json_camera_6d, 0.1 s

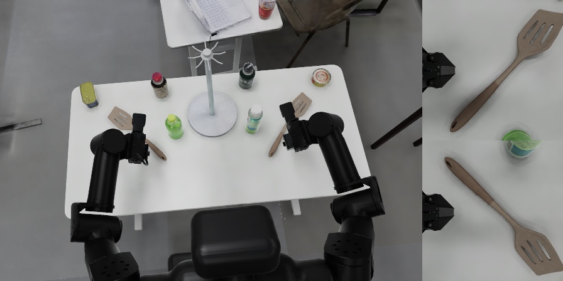R 319 15 1274, 17 18 97, 95 -30 -11, 0. L -283 61 1269, -19 20 96, 98 8 18, 0. Camera 1269, -1 -35 -94
{"right": {"position": [0.319, 0.015, 1.274], "rotation": [-0.274, -0.937, 0.219, 0.947, -0.303, -0.111], "gripper": 0.000}, "left": {"position": [-0.283, 0.061, 1.269], "rotation": [0.042, -0.976, 0.215, 0.980, 0.082, 0.180], "gripper": 0.000}}

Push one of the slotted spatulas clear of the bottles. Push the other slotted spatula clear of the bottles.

{"right": {"position": [0.328, 0.012, 1.270], "rotation": [-0.533, -0.805, 0.259, 0.820, -0.567, -0.075], "gripper": 0.000}, "left": {"position": [-0.292, 0.058, 1.265], "rotation": [0.313, -0.911, 0.270, 0.923, 0.358, 0.140], "gripper": 0.000}}
